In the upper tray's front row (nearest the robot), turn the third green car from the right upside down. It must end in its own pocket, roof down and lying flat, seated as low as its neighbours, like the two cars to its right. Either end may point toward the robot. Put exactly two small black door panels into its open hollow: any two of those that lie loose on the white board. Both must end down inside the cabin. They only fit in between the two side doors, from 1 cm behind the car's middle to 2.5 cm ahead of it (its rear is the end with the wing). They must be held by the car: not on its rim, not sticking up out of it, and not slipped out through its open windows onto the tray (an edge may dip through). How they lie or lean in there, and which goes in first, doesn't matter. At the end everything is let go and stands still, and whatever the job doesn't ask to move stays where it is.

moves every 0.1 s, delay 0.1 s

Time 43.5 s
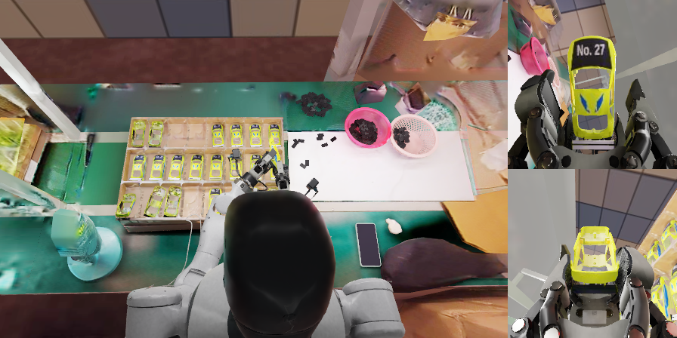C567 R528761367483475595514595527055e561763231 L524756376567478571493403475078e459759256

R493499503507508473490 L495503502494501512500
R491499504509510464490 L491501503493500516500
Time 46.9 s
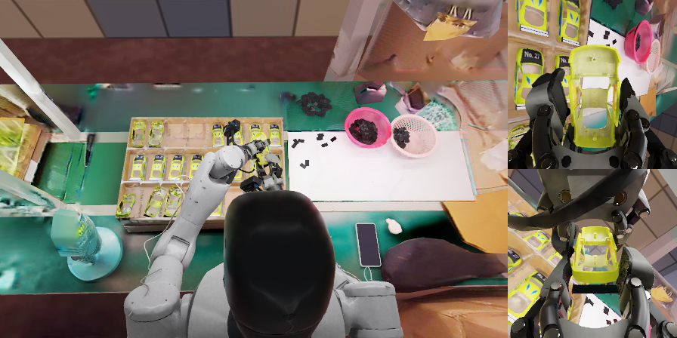C567 R515756372468489594569429515056e582765251 L512761385549565558571431516058e443747283

R499500500500499500515
L500499500501500500460
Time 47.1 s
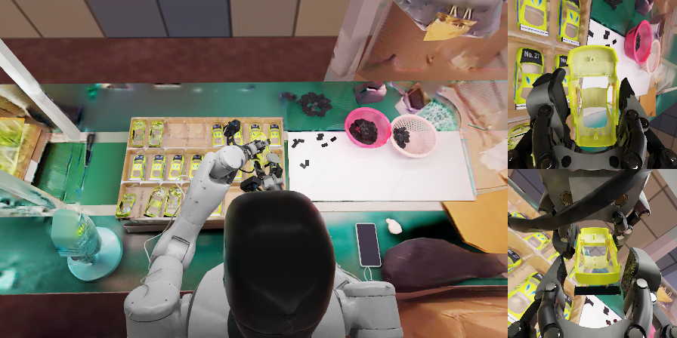C567 R515756372468488594569429515070e582765251 L512761385549565558571431516057e443747283

L500500500501500500460
L501500500500500500460
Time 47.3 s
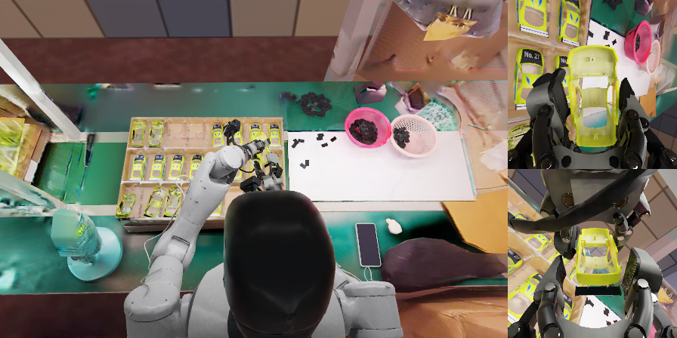C567 R515756372468488594569429515071e582765251 L512761385549565558571431516057e443747283

hold
R508506493 L495495500
R514511485 L490490500
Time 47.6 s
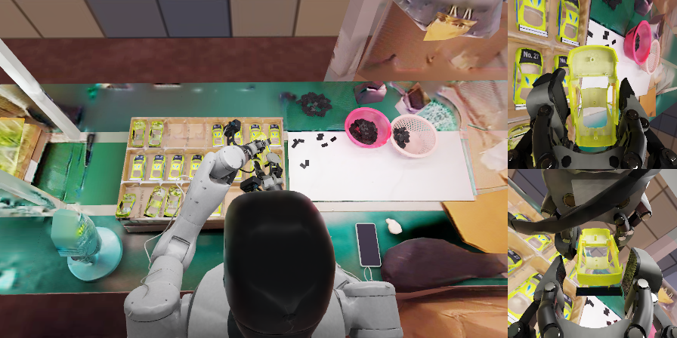C567 R515756372468488594569429515071e583765251 L512761384550565558571431516057e443747283

R527518485493503505479 L479484497501500502490
R536519488487506510479 L473481494501501504490e485499498
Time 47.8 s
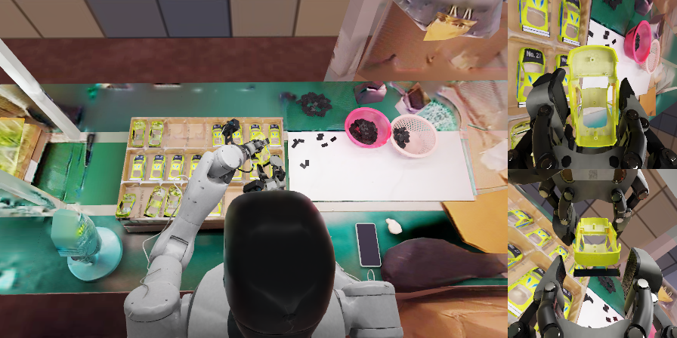C567 R519758369468489594570430516067e585765248 L510759384549565557571432516056e441747283

R541512500480510517486 L472496483502501511490e482502492
R542508511474512522500 L476511473503501516490
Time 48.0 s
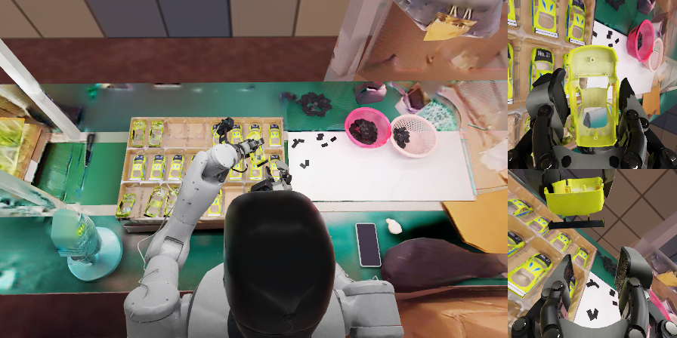C567 R526763368474498597577439520051e586764243 L504756382546567558575435515056e438747283

R541502517474514523500 L479526462502504521490
R541502517474515523500 L478529459502504524490
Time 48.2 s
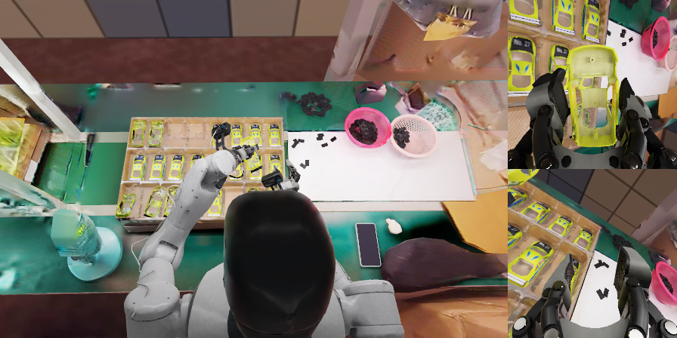C567 R535766370482515597587457523050e584765242 L499759376538572559583445513056e432747280

R537508516476520521489 L477531457502504525490e474500484
R535512516478525517489 L478531456503505525490e480502482
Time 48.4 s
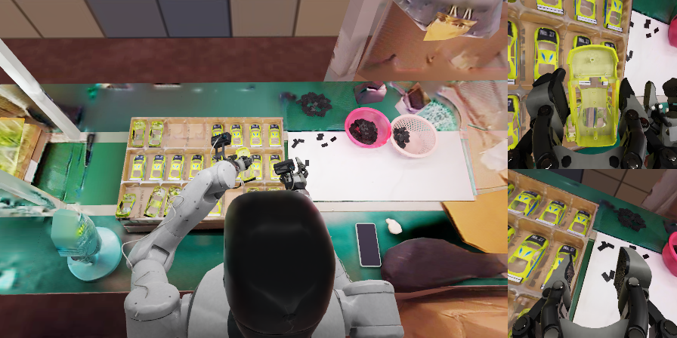C567 R544768373490532594595475519048e579765244 L494765368526576559591460511056e426746278

R528520514478527516493 L480530457502504523490
R527522514479528514500 L480529460501503522490
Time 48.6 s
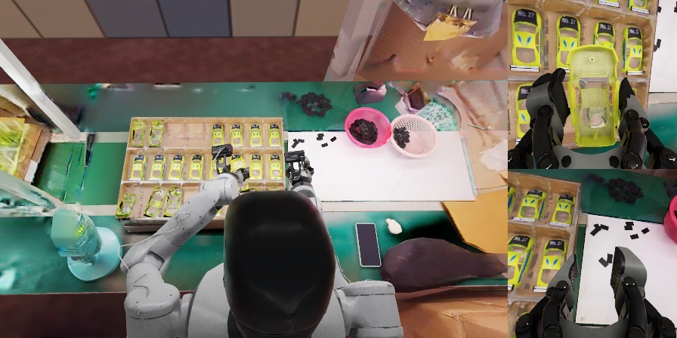C567 R551773375503547588599487503040e571766249 L490770360514579560597477507056e423747274

R522528515478528513500 L485529468499503517490
R518533516478528513500 L489531474496503513490
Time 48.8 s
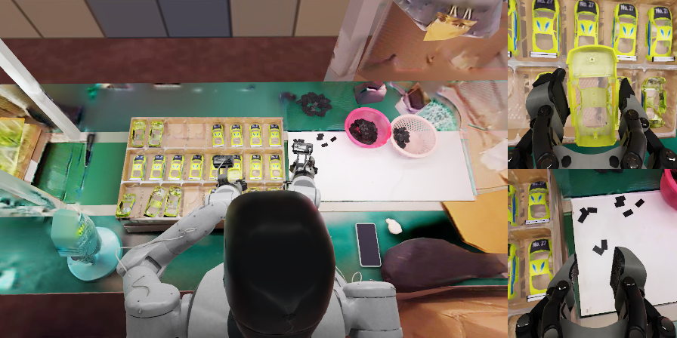C567 R557778377515562577599495484040e563764257 L486776352503580560600492505056e420747271

R508542516479527513500 L493531485494502508490e511513483
R501550516480526513500 L497530494492500503490e520518481
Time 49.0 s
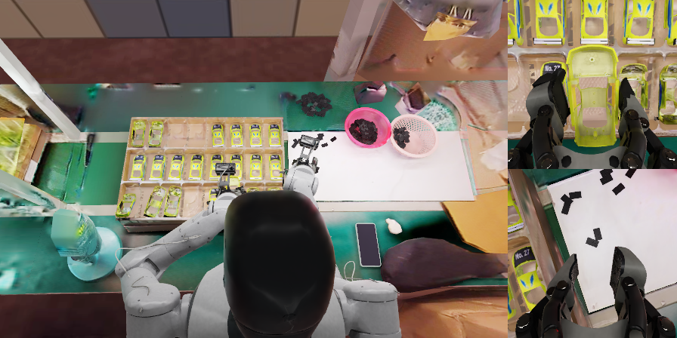C567 R561786379524575562593500464040e557761267 L484781348498581558600500503056e421748269

R496548513482521511500 L499524496493498499490
R495540511485517508500 L499515499496499500490
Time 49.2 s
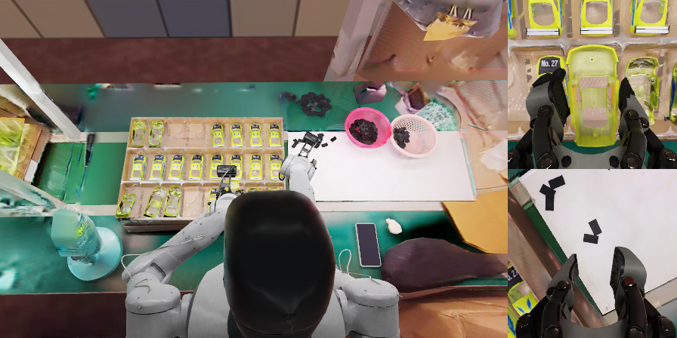C567 R561797382527584547585502448040e553756277 L484787347497584554600502503056e424751266

R496526508490511505500 L500507500
R496517506494507504500 L500503500e513509489
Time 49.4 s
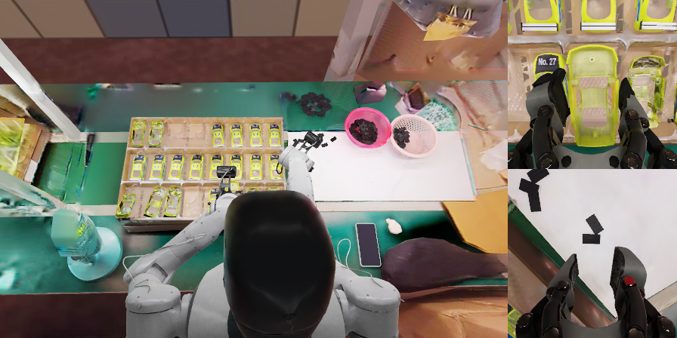C567 R560804383527589535579500438040e551751285 L483789347497585552600502504056e425752265

R498507503497503502500 Le512509489
R498503500 L500502497
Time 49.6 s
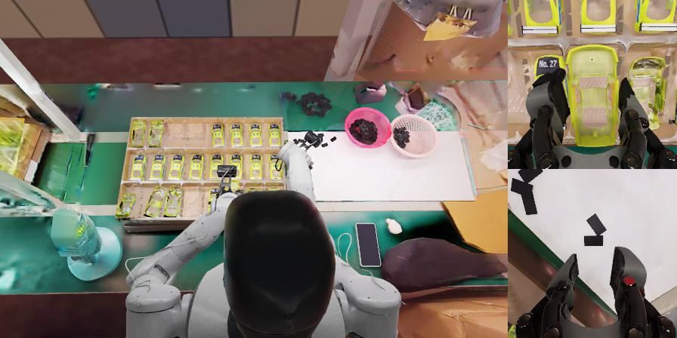C567 R560807384527591531576500435040e551748289 L483789347497585552600502503056e427753264

L499501499
hold
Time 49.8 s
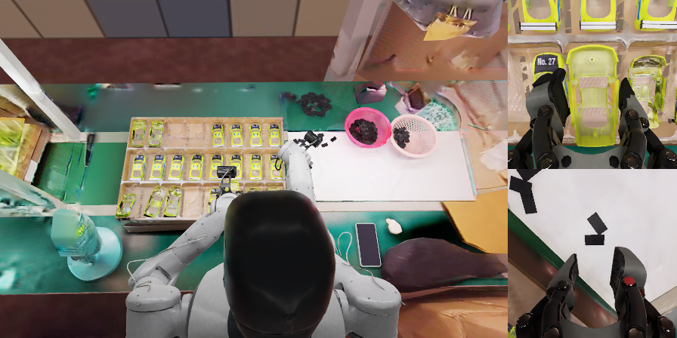C567 R559807384526592531576500435040e551747290 L484790347497586551600502503056e428754263

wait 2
R503508503499500501500 L499509500497501499490
R506516506498499502500 L499517499495502499490
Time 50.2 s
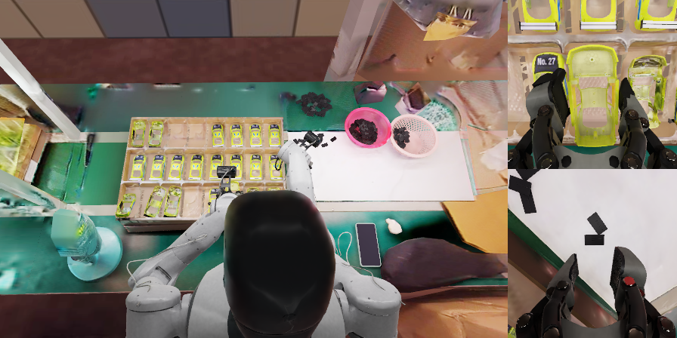C567 R559808385526592530576500435040e551747290 L483790347497586551600501503056e428754263

R508521506 L499523499494501501490
R507522506498499501500 L500524499494501503490e514505497
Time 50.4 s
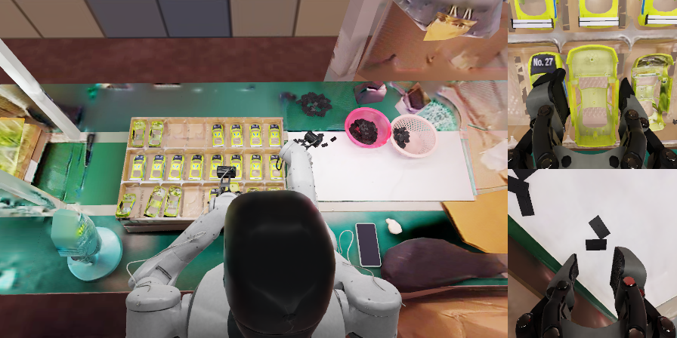C567 R560811386525592530577500436040e552746292 L483794347498588548600501502056e429754262

R503518503 L501520499495501504490e515505498
R502512501 L501517498496500503490
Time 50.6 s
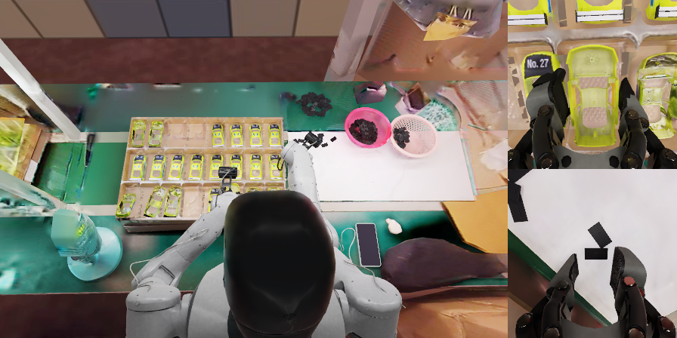C567 R561815387524593529577500437040e553744294 L483798347496589545600504501056e431755262

R501508500 L500512499
R501507499 L501508500
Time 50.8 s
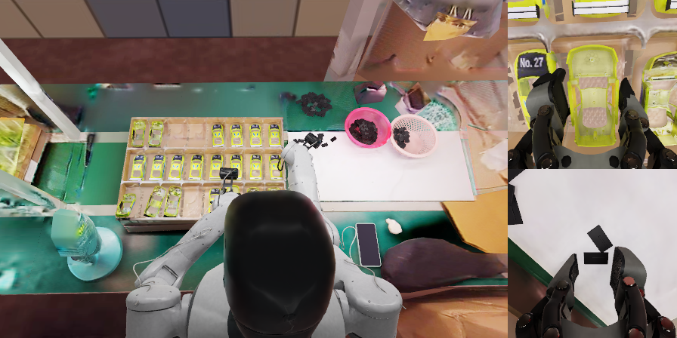C567 R561817387524593529578500437040e554743295 L483801347494590543600506501056e433756262

R501504499 L501504500
R501504498 L501502498
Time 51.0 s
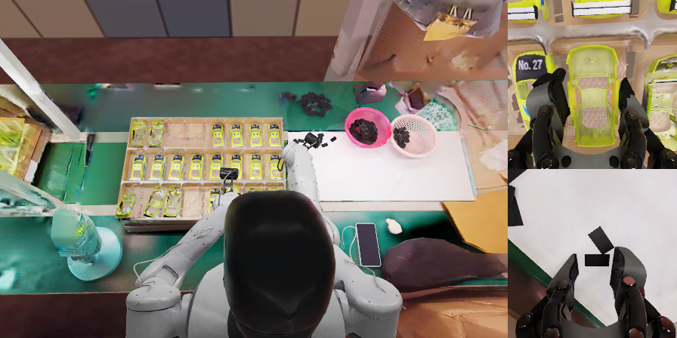C567 R561818388524593529578500437039e554743296 L483802347494590543600506501056e433756262

R501503497 L501501498
R501503497 L501501499
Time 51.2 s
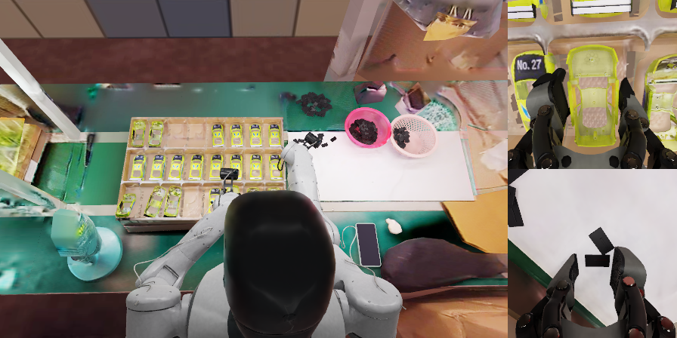C567 R561818388524593529578500437039e554743296 L483803347494590543600506500056e433756262

R501503497
R501504497
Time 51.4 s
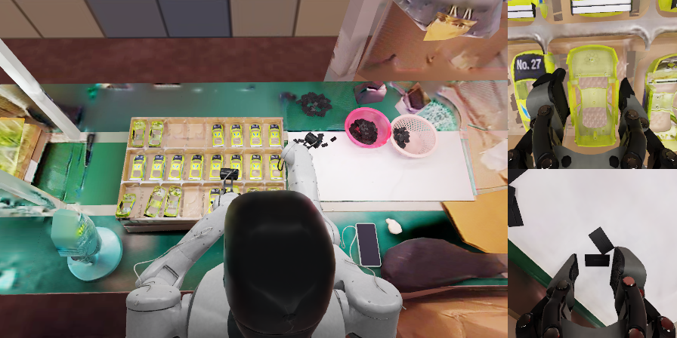C567 R561818388524593529578500437039e554743296 L483803347494590543600506500056e433756262

R501503498
R501503498
R501503497
R500503497
R500503497
R501503497
R501503498
R500503498500501500461 L500500500500500500514
R500503498500501500461 L500500500500500500508
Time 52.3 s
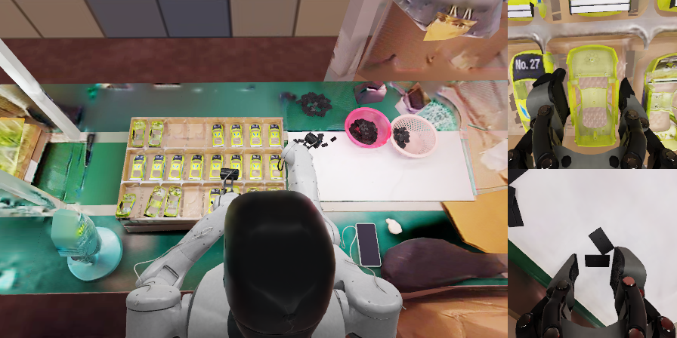C567 R562818388524593529577500437033e554743296 L483803347494590543600506500057e433756262

R500503497499500500473 L500500500500500500507
R500503497499500500473
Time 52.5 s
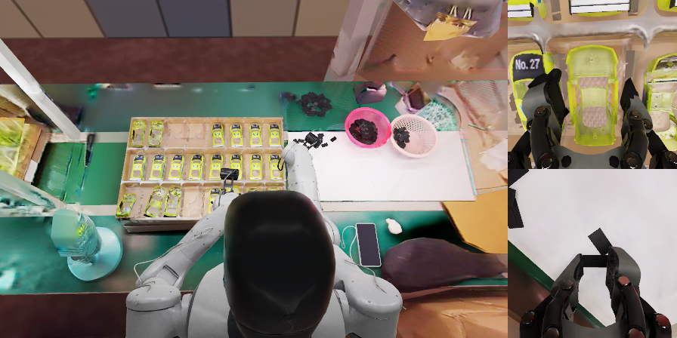C567 R562818388524592530577500437027e554743296 L483803347494590543600506500065e433756262

R500503497499500500473
R499503497
R499498496500499499490 L500492500502500499500
R500493496501499499490 L500484499505499499500
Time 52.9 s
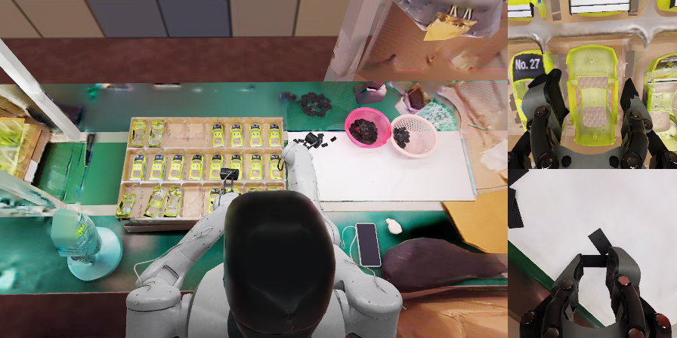C567 R562818388524592529577500437027e554743295 L483802347495590543600506500065e433756262

R499484497504497498490 L498471499510498498500
R498475499506496496490 L497463499512498497500
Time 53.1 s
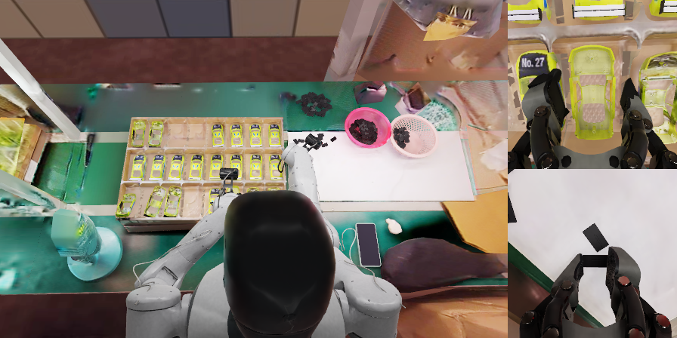C567 R562817386525592529578499437027e553745293 L483798347495588547600505502065e432756261

R497466499508495495490 L478465500513502497500e485502470
R497462498509494495490 L459470502512504498500e472498461
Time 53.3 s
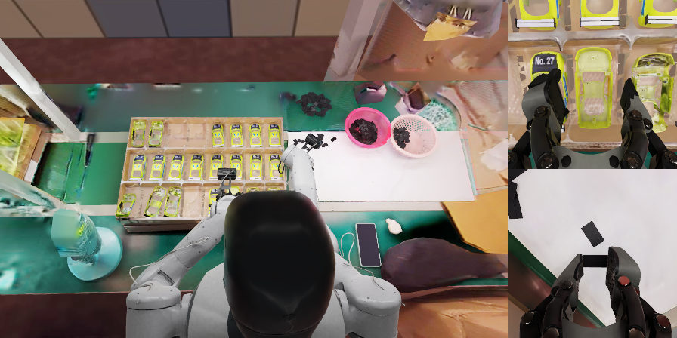C567 R563812385527590533580499440027e553749289 L482791347497584555600503501065e429756257

R498461498509494495490 L441480500509504498500
R498463498509494495490 L435482503509506499500
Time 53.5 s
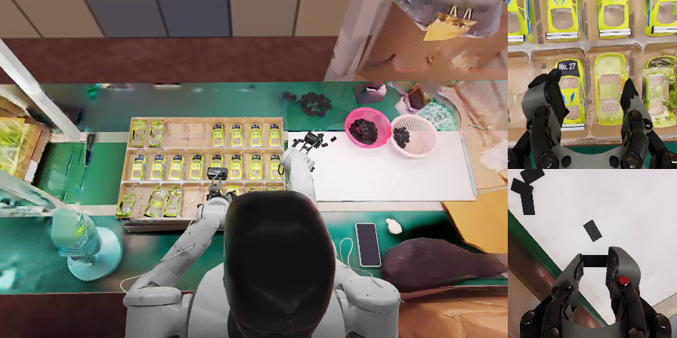C567 R562805384528588539582499443027e553752284 L473785347501579561600500497065e423755249

R499468499508495496490 L431484503509506500500
R499473499507496497490 L433484503508506501500
